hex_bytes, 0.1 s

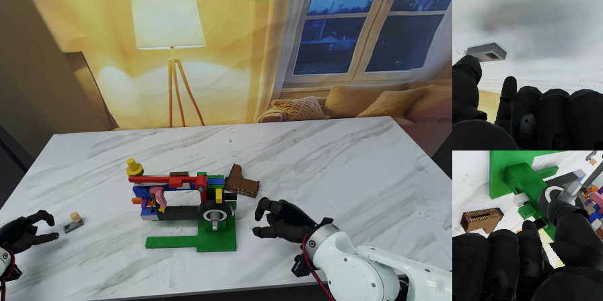R 65 522 291, -94 33 13, -20 -17 -97, 25, tips 15 -127 202, 26 -146 198, -1 -111 118, 8 -116 107, 22 -114 97. L -524 663 350, 57 69 44, -63 4 77, 36, tips -18 133 200, -7 167 193, -10 125 107, -2 127 93, 8 125 80. Camera 704, -1 70 72, 100 2 0

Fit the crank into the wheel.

800800800800800800B558008008008008008008008008008008008008008008008148218047F781681E920800800800800800800800800800800800800800800800
